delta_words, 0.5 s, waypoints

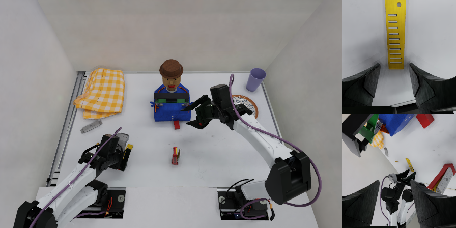R 56 729 444, -60 67 43, 39 72 -58, 61. L -259 917 304, 15 88 45, 95 0 -32, 58. Camera 935, -2 85 53, 100 2 0

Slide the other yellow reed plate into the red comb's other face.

R down 1 near 1 tipnear 1 open 1 L right 4 up 2 away 6 tipaway 1 cw 1 tipright 1 close 1
